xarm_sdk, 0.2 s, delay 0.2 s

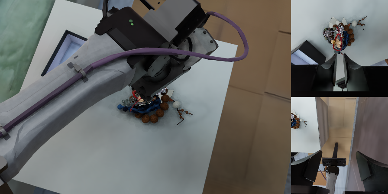R 272 -272 305, 47 1 -88, 2 -100 0, 87. L 330 45 110, 18 -16 -97, -67 -75 0, 16. Camera 144 -1 755, 25 7 -97, 27 -96 0
right.set_servo_cartesian([272.2, -271.5, 305.4, -179.8, -27.9, 0.9])
right.set_gripper_position(850)
left.set_servo_cartesian([330.5, 44.8, 110.3, 179.8, -14.1, -41.6])
left.set_gripper_position(156)

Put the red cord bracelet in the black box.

left.set_servo_cartesian([334.6, 38.3, 71.4, 179.9, -14.3, -41.4])
left.set_gripper_position(153)
